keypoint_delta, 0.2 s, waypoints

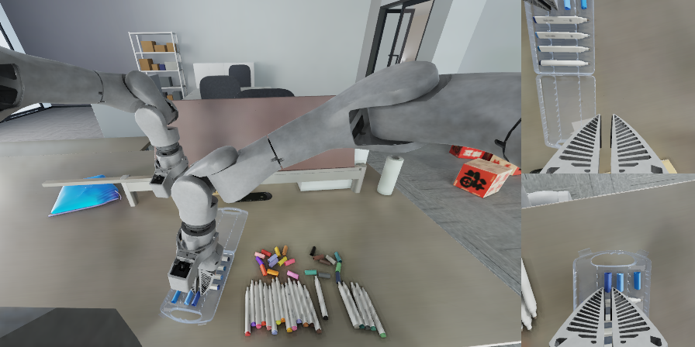R -170 540 329, -16 99 2, -97 -16 16, 9. L -247 463 555, 2 99 12, -99 0 16, 17. Base. Camera 568, -1 50 87, 100 1 0

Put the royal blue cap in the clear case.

R500502499507501501493499503 L500500499504501502495501503 B500500500
